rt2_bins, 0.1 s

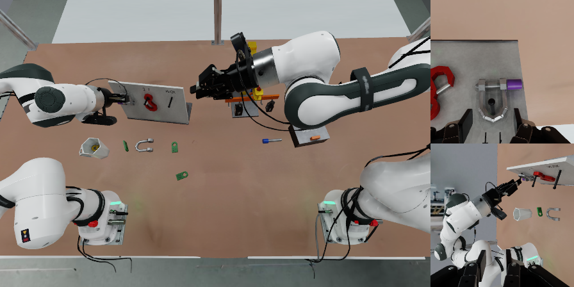R 289 75 456, -3 90 -43, 4 -43 -90, 30. L 442 440 210, 57 -4 -82, 10 100 2, 57. Camera -53 19 935, 36 1 -93, -1 -100 -1

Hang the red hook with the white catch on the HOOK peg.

0 128 128 128 128 128 128 167 128 128 128 129 129 127 91
